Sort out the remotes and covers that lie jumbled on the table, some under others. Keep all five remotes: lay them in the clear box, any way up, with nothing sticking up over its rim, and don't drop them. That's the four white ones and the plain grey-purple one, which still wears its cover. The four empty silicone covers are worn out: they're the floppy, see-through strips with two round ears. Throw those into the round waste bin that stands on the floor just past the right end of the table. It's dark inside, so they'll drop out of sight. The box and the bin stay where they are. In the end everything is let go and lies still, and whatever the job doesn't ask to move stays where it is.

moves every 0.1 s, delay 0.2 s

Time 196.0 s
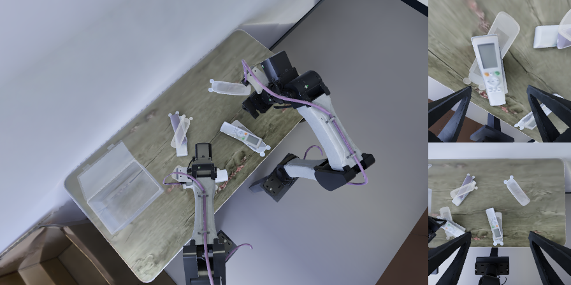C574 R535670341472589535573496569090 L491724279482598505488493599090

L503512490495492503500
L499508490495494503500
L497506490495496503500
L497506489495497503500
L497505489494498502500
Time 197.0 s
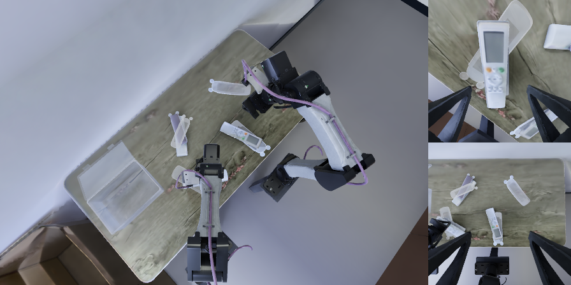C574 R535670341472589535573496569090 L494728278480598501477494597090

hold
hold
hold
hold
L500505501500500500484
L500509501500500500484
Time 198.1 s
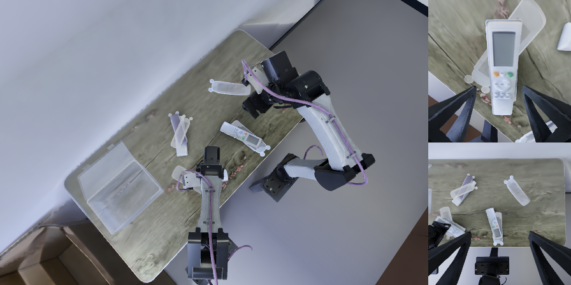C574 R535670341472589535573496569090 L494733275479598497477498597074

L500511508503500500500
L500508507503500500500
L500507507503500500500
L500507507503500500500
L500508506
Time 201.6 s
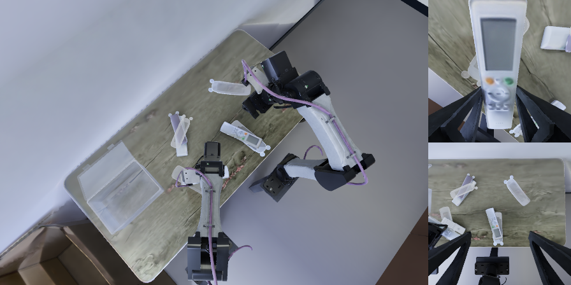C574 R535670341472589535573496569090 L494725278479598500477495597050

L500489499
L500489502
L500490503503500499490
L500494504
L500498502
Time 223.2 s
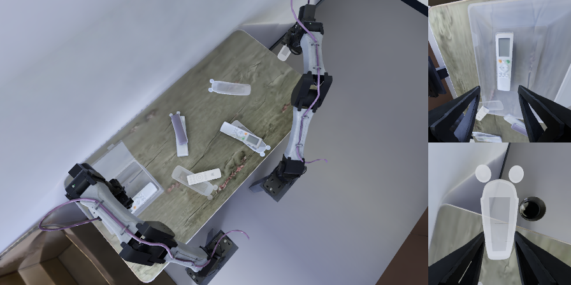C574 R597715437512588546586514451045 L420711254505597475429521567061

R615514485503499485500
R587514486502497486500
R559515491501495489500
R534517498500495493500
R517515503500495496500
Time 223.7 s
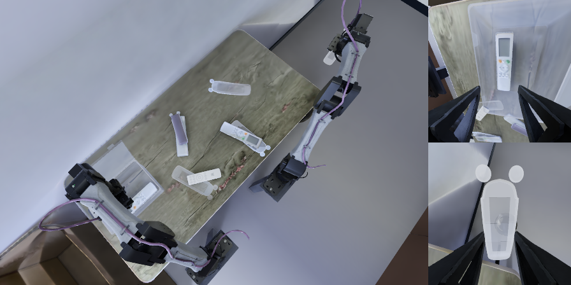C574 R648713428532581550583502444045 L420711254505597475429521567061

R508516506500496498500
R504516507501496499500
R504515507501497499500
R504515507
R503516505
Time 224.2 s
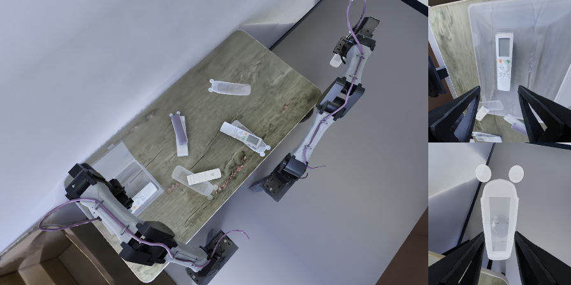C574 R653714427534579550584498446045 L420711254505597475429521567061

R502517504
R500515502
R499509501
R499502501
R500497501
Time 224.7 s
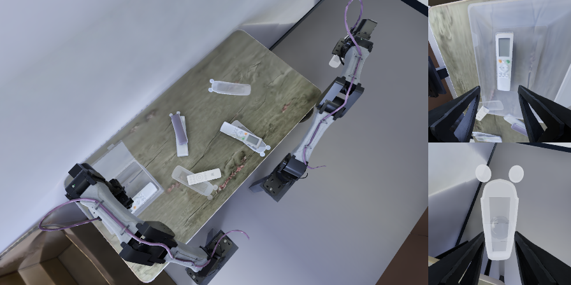C574 R653718428534579551585497448045 L420711254505597475429521567061

R500497501
R500497500
R500497500
R500497500
R501497500
R500497500
R500497500
R500497500
R501497500
R500497500
R500498500
R500498500
R500498500
R500498500
R500498500
R500498500500500500540
R500498500500500500540
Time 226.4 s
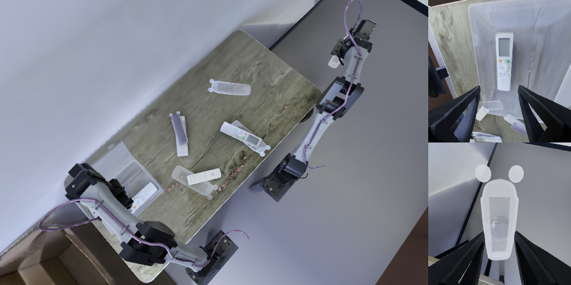C574 R653718429533579551586497448045 L420711254505597475429521567061

R500499500500500500526
R500502499
R499503498
R499503498
R499503499
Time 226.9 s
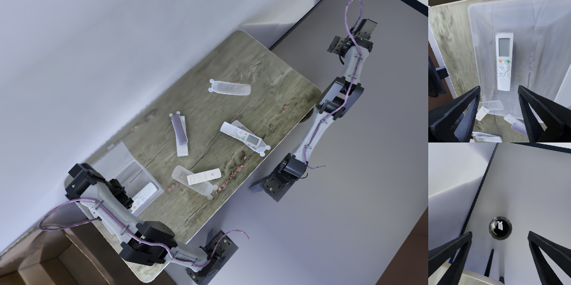C574 R653717429534578552586497448088 L420711254505597475429521567061

R499503498
R499503499
R500503499
R500502499
R500502499
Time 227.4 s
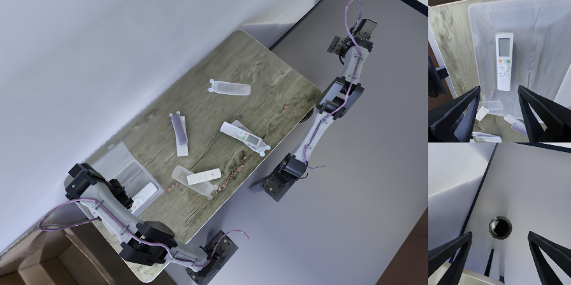C574 R653717429534579552586497448088 L420711254505597475429521567061

R500502499
hold
hold
hold
hold
L504501504500501500500
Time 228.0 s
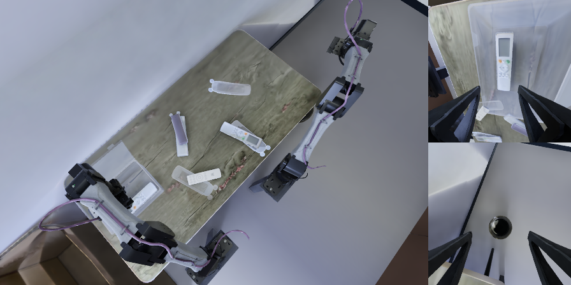C574 R653718429533579551586497448088 L420711254505597474429521567061

L515502515500504501500
L532504531500508502500
L550505548502513505500
L565504560506515509500
L573505564511516513500
L574509565516516516500
L573515564521515516500
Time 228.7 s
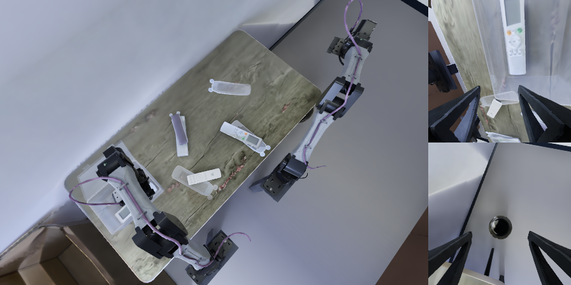C574 R653718429533579551586497448088 L443714263505593465445532577061

L572519558524514515500
L568520550526512512500
L559518544527509509500
L545514541527506507500
L527510541526502505500
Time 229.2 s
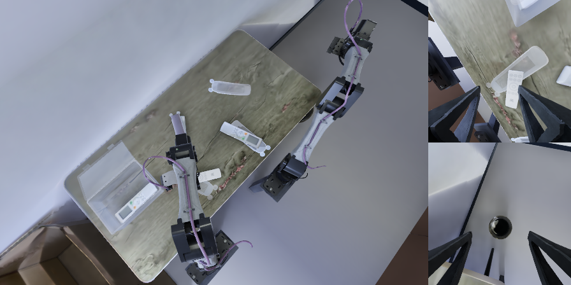C574 R653718429533579551586497448088 L481719270487594468469527591061

L511507542523499504500
L501504542521497502500
L498503540520497502500
L498503538519498501500
L498503538518498501500
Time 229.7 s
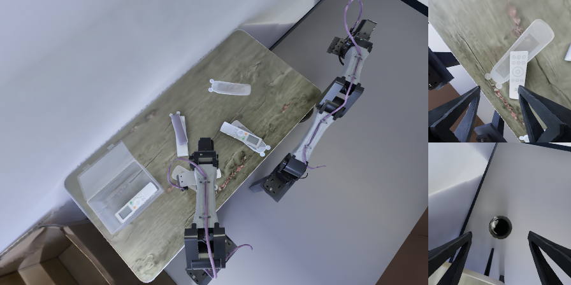C574 R653718429533579551586497448088 L491721270482595475474520595061

L498502537518498501500
L498501535517498501500
L498501532516499501500
L498501528513499501500
L499502523511500501500
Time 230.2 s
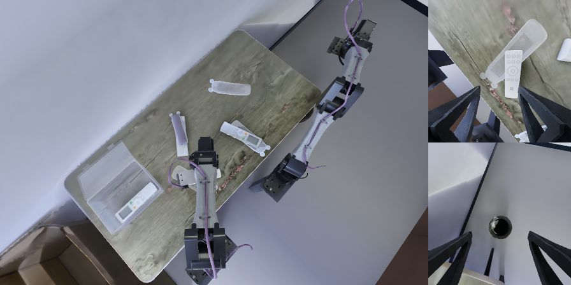C574 R653718429533579551586497448088 L491722273482596480472514595061

L499502518508500500500
L500502514506500500500
L500501509504500500500
L500501505
hold
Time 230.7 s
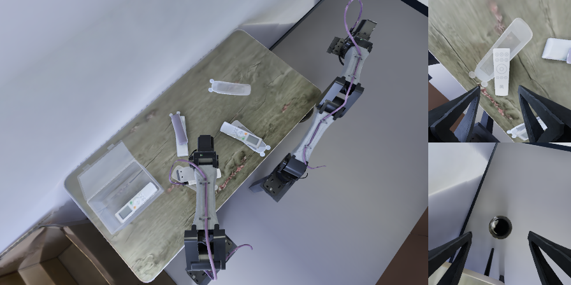C574 R653718429533579551586497448088 L491722279481598490472505596061

hold
hold
L500500498
L500501498
L500501498
L500500498
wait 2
L499510499496500499505
L498519499494500498505
L499529499494500499500
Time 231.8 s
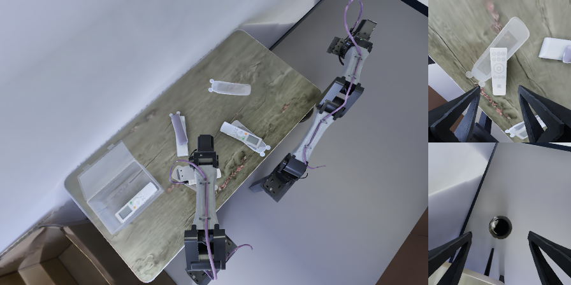C574 R653718429533579551586497448088 L491722280481598491472503596062

L499536499495501499500
L501537500497501499500
L501533504
L501526507
L501523507
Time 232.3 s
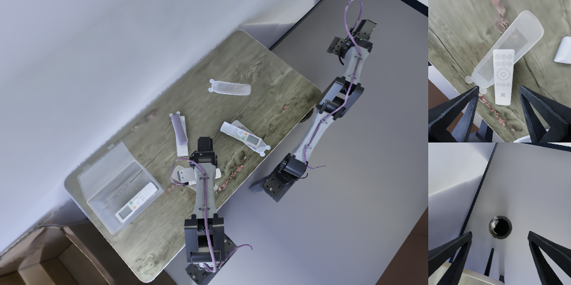C574 R653718429533579551586497448088 L490731278481597485471509595065

L501521505
L501520504
L501519503
L501516503
L501515502
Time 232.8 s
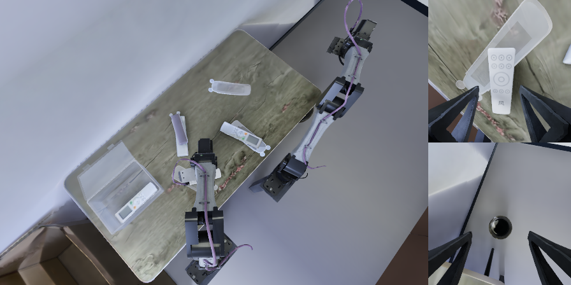C574 R653718429533579551586497448088 L490737279481597486471508595065

L501516501
L501517500
L501515500
L501512501
L501509501
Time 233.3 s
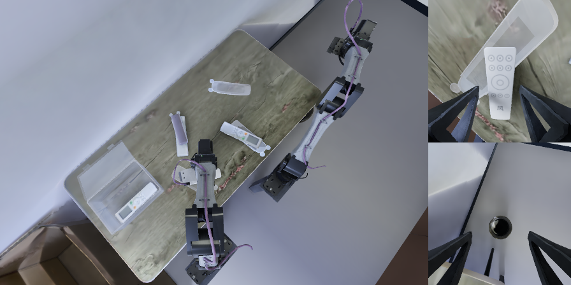C574 R653718429533579551586497448088 L490741279481597487471507595065

L501509501
L501509500
L501509500
L501507499
L501504500
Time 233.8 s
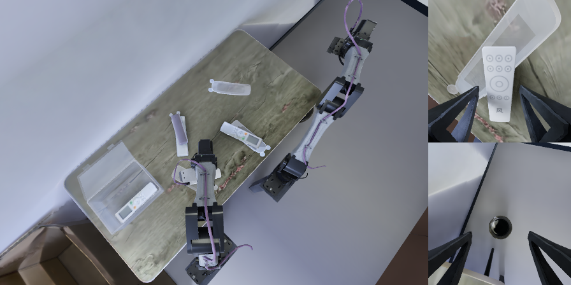C574 R653718429533579551586497448088 L490742279481597487471508595065

hold
hold
hold
hold
hold
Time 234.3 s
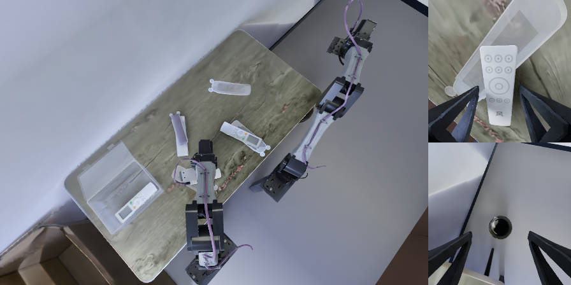C574 R653718429533579551586497448088 L490743280481597486472508596065

L500500499500500499464
L500500500500500500464
L500500500500500500481
L500499499500500500488
L499499499500500500488
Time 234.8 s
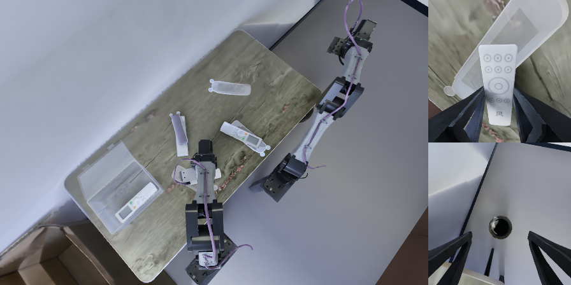C574 R653718429533579551586497448088 L490743280482597486472509596042

L499499499500500500488
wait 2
L500493499
L500487499
L500473499
L500459499
L500446501
L499439504
L500454502
L500472498
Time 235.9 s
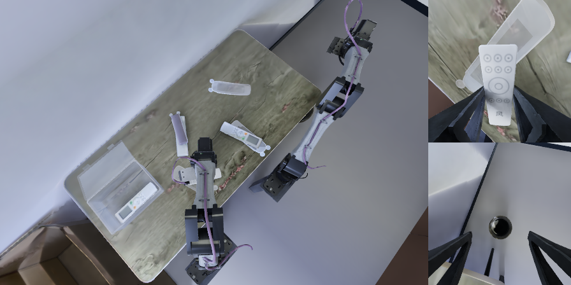C574 R653718429533579551586497448088 L490735279482597485472510595042

L500486495
L500489498
L500490501
L500490502
L500490504
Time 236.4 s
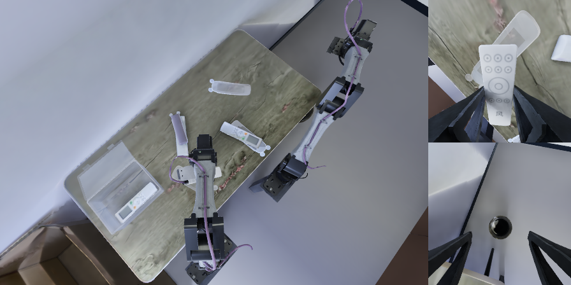C574 R653718429533579551586497448088 L490728279482597484472511595042

L500491504
L500493504
L500497502
hold
hold
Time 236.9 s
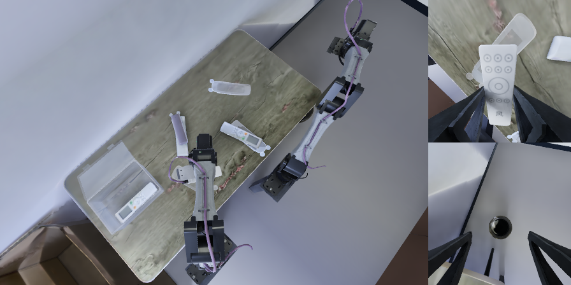C574 R653718429533579551586497448088 L490726279482597486472509596042

hold
R486501504498496500500 L489494504501498500490
R472504507495491499500 L478488508503495499490
R460505509493487498500 L468482510504493499490
R450506510492484498500 L464482509504493498490
R445506511491483498500 L467483506503494498490
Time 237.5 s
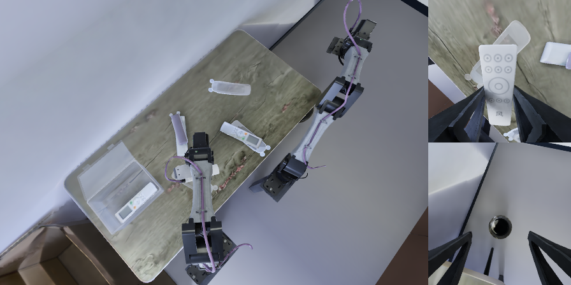C574 R651718429532580551587496450088 L486723281483598488468506595042

R446506507491483498500 L467486503502495498490
R449506504491483497500 L466488502502495498490
R452505502491483497500 L463490502503495498490
R451505500490483497500 L461494501503495498490
R450504498490482497500 L460497500503495498490
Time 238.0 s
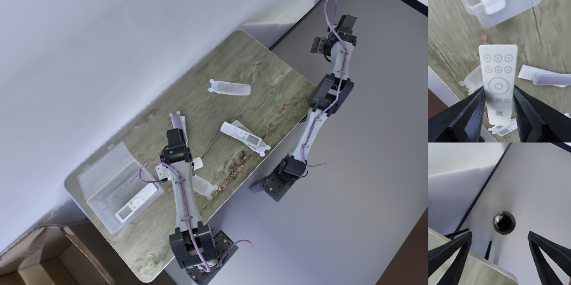C574 R632721434524583550595491470088 L470714284484599494458499591042

R449503498491482497500 L460500500503495498490
R450503497491482497500 L460501499503495498490
R450502496491482497500 L460503498503495499490
R451501494492482497500 L460503497503495499490
R452502493492482496500 L459502496503496500490
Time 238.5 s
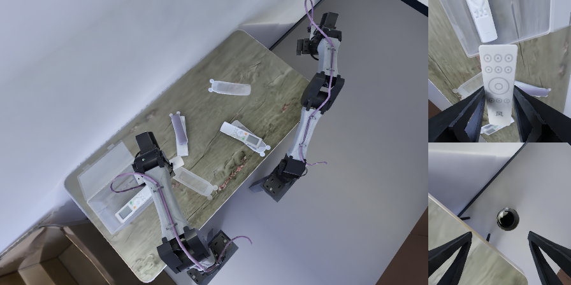C574 R614723434517588545599485492088 L453709282484599499448493585042

R452504491491482496500 L459502495504496500490
R452504488491482497500 L459502494504496500490
R453503487491482496500 L459504492504495501490
R454502486491482496500 L457506492504495501490
R455501484491482496500 L458508491504496502490
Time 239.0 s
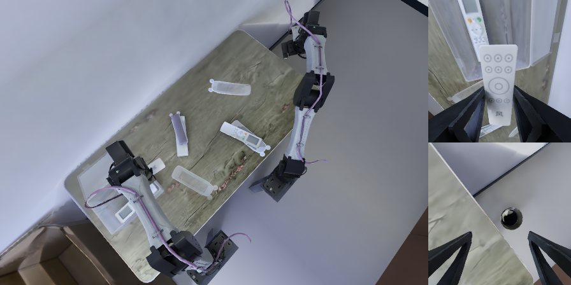C574 R596725433511590541597482514088 L436705277483598502440488579042

R455502483491482496500 L457510490504496502490
R456502482491482496500 L457512489505496503490
R458502482492482496500 L457513490505496504490
R457504480492481496500 L460517491505497504490
R457506478491481496500 L463522491504498504490
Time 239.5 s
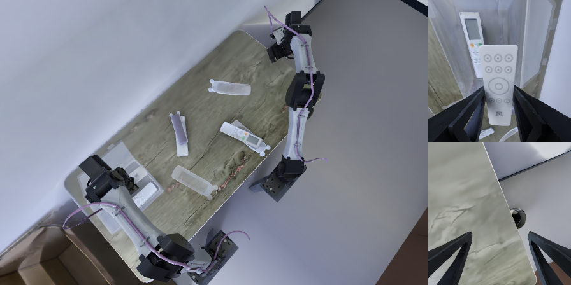C574 R579727429506593535591481537088 L421705268480598503433484572042

R460506477491482496500 L469525493504498503490
R460505476491481496500 L477534497503499501490
R460507474491481496500 L483541502
R464508473491482496500 L487541505
R463508471490481496500 L490545507
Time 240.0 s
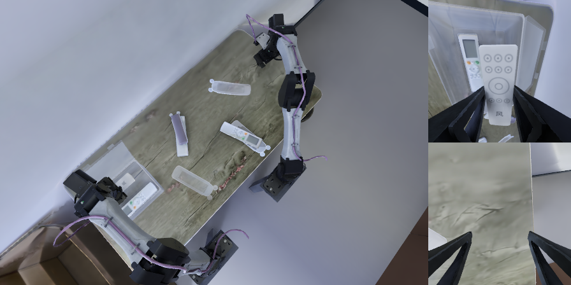C574 R563729424502595530580481557088 L411709261476597506429479567042

R462504470491480496500 L490546507502501502490
R466502472492482496500 L490543507502501502490
R465504469491481496500 L490544507502501502490
R464504467491481496500 L490544507502501502490
R469502469491482496500 L491541506502500502490
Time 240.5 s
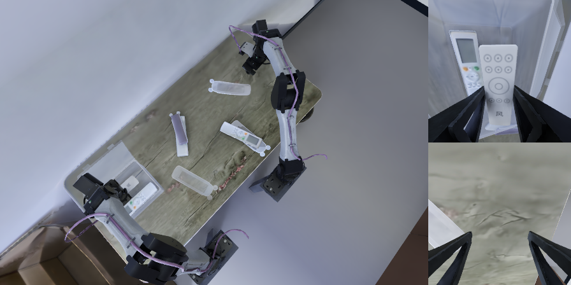C574 R548733416500598522564483575088 L411722261477597505429480568042

R469503466491481496500 L492540506
R468503464490480495500 L492538506502500502490
R474503466491482495500 L493534505502500502490
R475502466491483496500 L494530504
R480503467491484496500 L495526504
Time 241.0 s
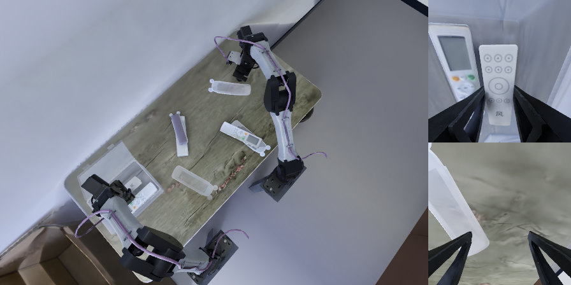C574 R535736408499599516545486588088 L410733262477597506430479568042

R484502469492486496500 L495523504
R486499472493488496500 L496522503
R490497477494491497500 L497521502
R492495480494492497500 L498519501
R494496480494493497500 L499518501
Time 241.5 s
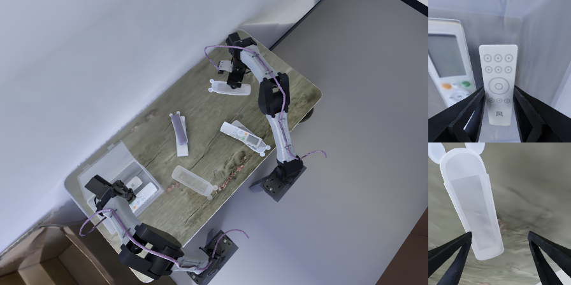C574 R527738400500600510530490595088 L409737262475597507430477568042

R494496480494493497500 L499517501
R493496481495493497500 L499517501
R493497481495493497500 L499517501
R494497481495493497500 L500514500
R496497481494494497500 L500508500
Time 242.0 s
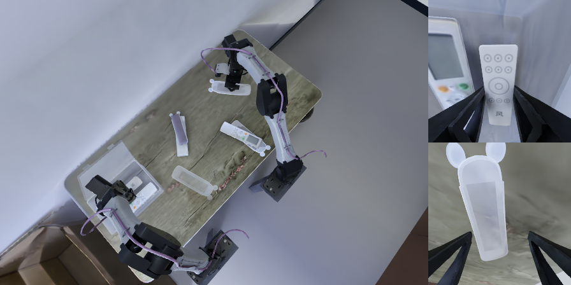C574 R524738397501600508523492597088 L409739262475597507430477568042

R499497483495495497500 L499501501
R500497484495496497500 L498498502
R501497486495497498500
R501496487496497498500
R501496487496498498500
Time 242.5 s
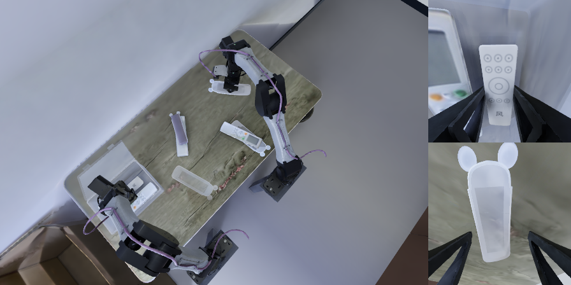C574 R523739396501600507519493598088 L409742262475597507430477568042

R501496487496498498500
R500495489496498498500
R500496492497498499500
R500498495
R500498500
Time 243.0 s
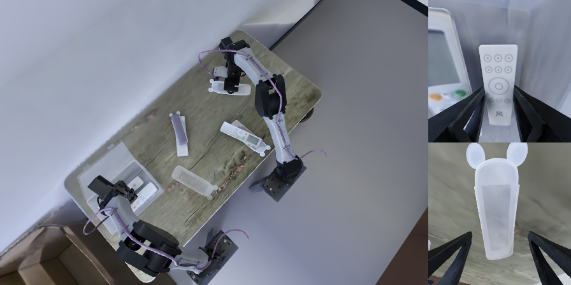C574 R523738393502600504518496598088 L409742263475597507430477568042

R499498502
R499498502
R499498502
R499498502
R499499502
R499499502
R500499502
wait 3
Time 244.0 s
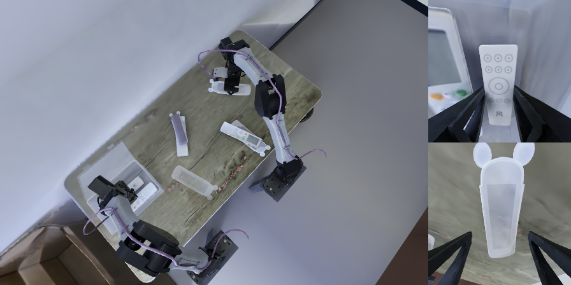C574 R523738392502600503517497599088 L409742262476597507430478568042

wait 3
L500500500500500500514
L500500500500500500511
L500500500500500500508
hold
hold
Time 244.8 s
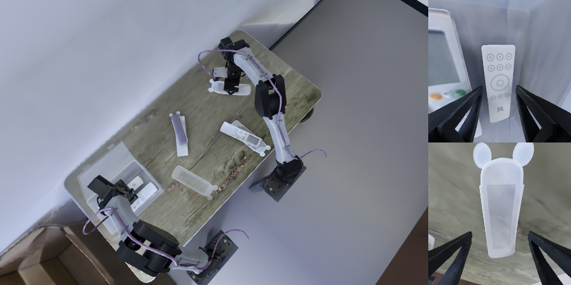C574 R523737392502600503517497599088 L409742263476597507430477568053

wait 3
L500489500
L500478500
L499460500
L499447500
L501436499
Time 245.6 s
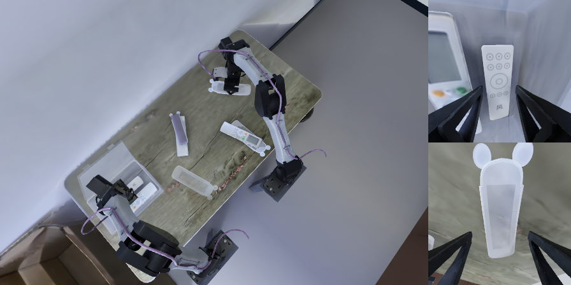C574 R523737392502600503517497599088 L408740263476597507430478568053

L503432497
L507442495
L510453493
L512473492498500497500
L511486492498500497500
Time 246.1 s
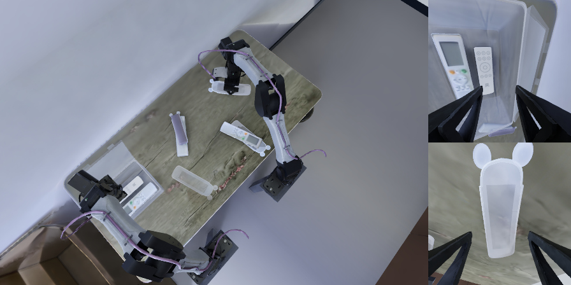C574 R523737392502600503517497599088 L405718265473596509430474567053

L509493494
L506493496
L503492498
L502492498
L501492499
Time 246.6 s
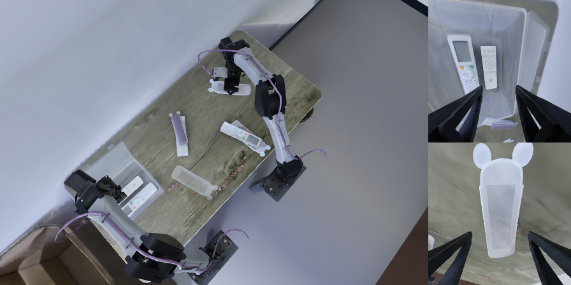C574 R523737392502600503517497599088 L408715263477597506430478568053

L501493499
L501497500
L500500500
L500502500
L500502500
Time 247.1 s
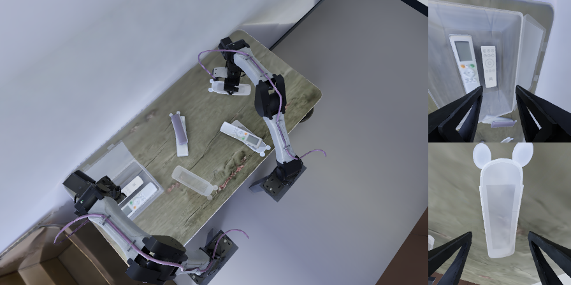C574 R523737392502600503517497599088 L408712263475597507430477567053

L500502500
L500502500
L500502500
hold
L500502500
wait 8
R499506500501501504500
R499511501502502509500
R499515500501501508500
R498514504502501506500
R498513507502501504500
R498514502
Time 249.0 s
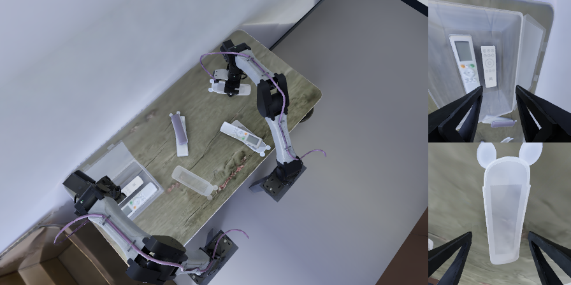C574 R522740391497600503517497598088 L408712263475597507430477567053

R500512499
R501514498
R502515497
R502516497
R502514497
